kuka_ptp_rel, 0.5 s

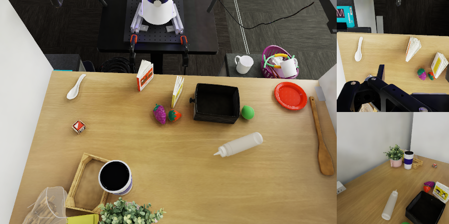R joints -3 -53 -2 -144 -8 97 -5, 296 -63 414, 10 -12 -99, 2 99 -12, 88. Camera 949 -1 828, -44 5 -90, 1 100 5

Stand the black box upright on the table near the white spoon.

PTP_REL {A1 5.36, A2 2.80, A3 0.41, A4 -4.82, A5 1.70, A6 7.08, A7 -4.72}
GRIP(54.4)
